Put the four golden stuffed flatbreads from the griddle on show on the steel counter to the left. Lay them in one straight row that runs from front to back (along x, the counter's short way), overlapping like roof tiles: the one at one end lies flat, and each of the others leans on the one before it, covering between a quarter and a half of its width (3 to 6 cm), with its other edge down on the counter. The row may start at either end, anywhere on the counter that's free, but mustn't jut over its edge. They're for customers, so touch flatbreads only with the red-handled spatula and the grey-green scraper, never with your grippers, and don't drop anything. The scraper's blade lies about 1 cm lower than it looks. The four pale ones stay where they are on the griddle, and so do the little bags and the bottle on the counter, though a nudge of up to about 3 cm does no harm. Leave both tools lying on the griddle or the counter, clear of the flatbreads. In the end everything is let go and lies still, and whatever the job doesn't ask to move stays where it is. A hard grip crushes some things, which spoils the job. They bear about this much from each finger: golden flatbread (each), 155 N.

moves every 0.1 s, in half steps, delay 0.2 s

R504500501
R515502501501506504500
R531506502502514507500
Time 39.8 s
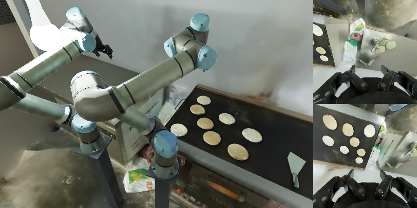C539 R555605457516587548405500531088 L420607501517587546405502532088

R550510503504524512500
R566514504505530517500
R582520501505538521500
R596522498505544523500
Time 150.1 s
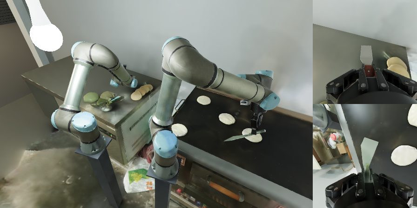C539 R633669396498590456569533564020 L428711609509575566599500487027

L487522519
L496506505
hold
hold
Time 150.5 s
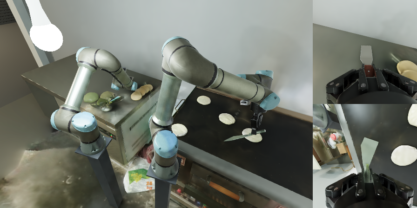C539 R633669396498590456569533564020 L425719617507572569599500489027

hold
R501506498502498505490
R501526496509496516490
R502554494520492528490
R503578492531488538490
R505592493542486542490
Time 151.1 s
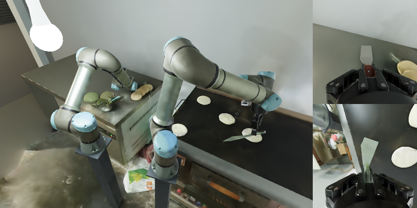C539 R633672395493591459566535566020 L425720617507572569599500489027

R506596494551486543490
R508594496558488541490
R510584497560490536490
R511572498558494527490
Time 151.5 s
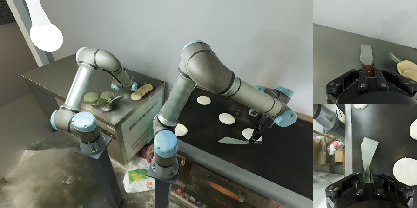C539 R634688394471594483551530581020 L424720617507572569599500489027

R514558496553496518490
R513542498543498511490
R509526499528498505490
R504512499512500502490
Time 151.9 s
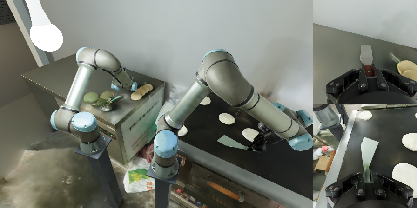C539 R637701393455588518544504590020 L424720617507572569599500489027

R501504498
hold
hold
hold
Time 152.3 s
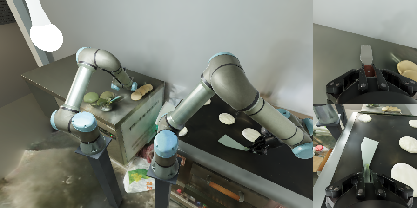C539 R637702393455586522544500590020 L424720617507572569599500489027

hold
R499504502 L500512500
R499504502 L500524500
R499506502 L500532500
R500506500 L500532500
R500506500 L500532500
R500506500 L502532501
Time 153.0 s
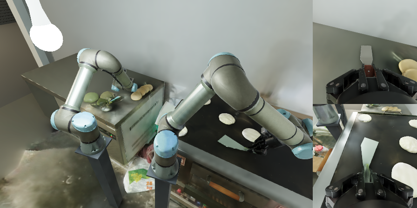C539 R637703393455586522544500590020 L424724617507572569599500489027

R499506502 L502530501
R500504500 L500524500
R500506500 L501526498
R500510500 L501528498
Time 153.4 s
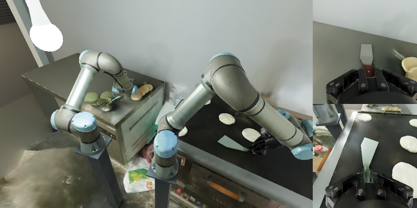C539 R637704393455586522544500590020 L424729617507572569599500489027

R500516500 L501526498
R500516500 L501520498
R500512500 L502512501
R500508500 L500510500
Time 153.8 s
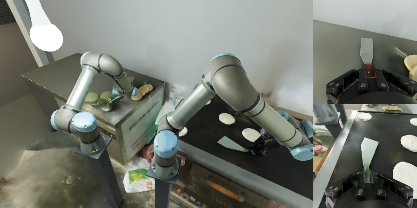C539 R637706393455586522544500590020 L424734617507572569599500489027

R500504500500500500529 L501506498500502500526
R500502500500500500529 L501504498500502500526
R500502500500500500529 L501502498500500500526
R500502500500500500519 L501502498500500500517
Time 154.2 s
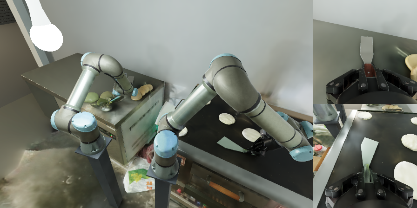C539 R637707393455586522544500590024 L424735617508572569599500489031

R500502500500500500507 L501500498500500500505
hold
hold
hold
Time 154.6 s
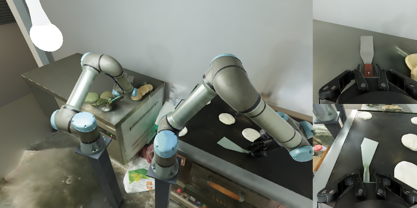C539 R637707393455586522544500590048 L424735617508572569599500489053

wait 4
R508460496 L499458491
R515420495 L498418480
R522380491500500500539 L496382469500500500535
R525376490500500500539 L497378467500500500535
R525372488500500500538 L495374466500500500534
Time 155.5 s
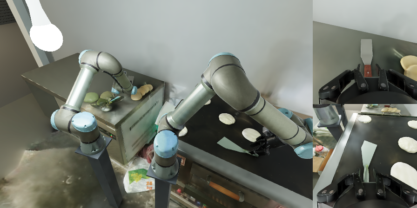C539 R638699393454586522544500590049 L424726615508572569599500489054

R525372488501500498525 L497374467500500500520
R515418493501500498512 L497420480500498500508
R506464496 L499466491
hold
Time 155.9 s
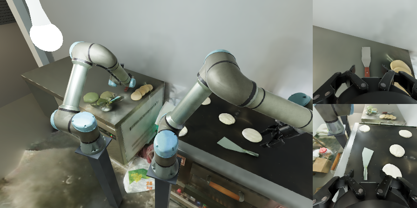C539 R643676391454586523544500590088 L424704609508572569599500488088

hold
R502496501
R502496501
hold
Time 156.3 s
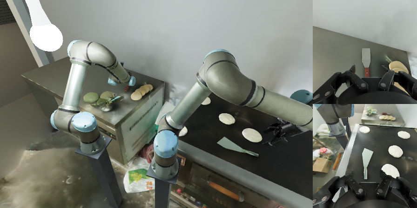C539 R643675390454586523544500590087 L424702608507572569599500489088

hold
hold
hold
hold
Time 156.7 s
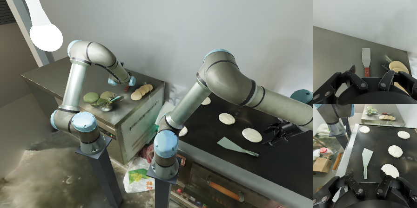C539 R643674390454586523544500590087 L423702608507572569599500489088

hold
hold
hold
hold
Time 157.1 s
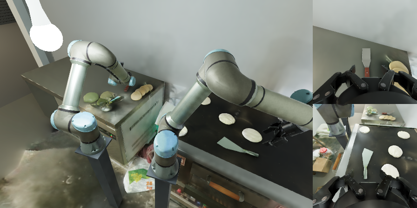C539 R643674390454586523544500590087 L423702608507572569599500489088

hold
hold
hold
hold
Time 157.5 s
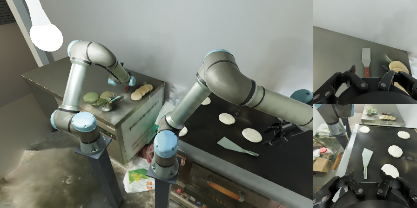C539 R643674390454586523544499590087 L423702608507572569599500489088

done
